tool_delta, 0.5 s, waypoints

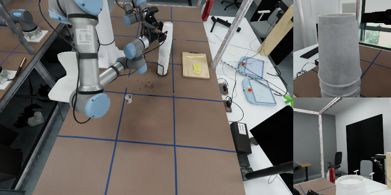R 109 552 932, 64 0 77, 76 7 -64, 87. L 108 663 1033, 46 38 -80, -87 0 -50, 82. Camera 1010, 2 82 57, 100 -2 0

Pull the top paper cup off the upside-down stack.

R500503539500499501501 L502492525500500500499
